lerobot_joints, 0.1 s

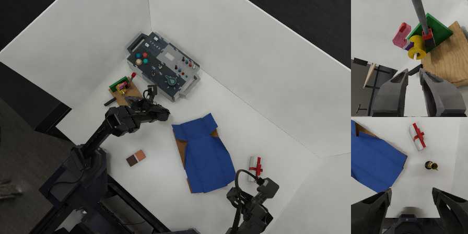R joints 1 -22 18 -2 78 2, 298 -290 346, 26 0 -97, 2 -100 1, 67. L joints -20 44 16 56 93 -93, 337 359 91, -20 95 -24, 49 -11 -86, 17. Camera 205 -39 1269, 17 13 -98, 64 -77 1
{"right_j1.pos": 1.4, "right_j2.pos": -22.1, "right_j3.pos": 18.3, "right_j4.pos": -2.0, "right_j5.pos": 78.1, "right_j6.pos": 1.6, "right_grip.pos": 100, "left_j1.pos": -19.5, "left_j2.pos": 43.6, "left_j3.pos": 15.8, "left_j4.pos": 56.4, "left_j5.pos": 92.7, "left_j6.pos": -93.2, "left_grip.pos": 25}

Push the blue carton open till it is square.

{"right_j1.pos": 8.6, "right_j2.pos": -14.7, "right_j3.pos": 14.9, "right_j4.pos": -4.2, "right_j5.pos": 78.8, "right_j6.pos": 4.7, "right_grip.pos": 100, "left_j1.pos": -20.2, "left_j2.pos": 39.2, "left_j3.pos": 18.9, "left_j4.pos": 56.1, "left_j5.pos": 93.6, "left_j6.pos": -92.5, "left_grip.pos": 30}
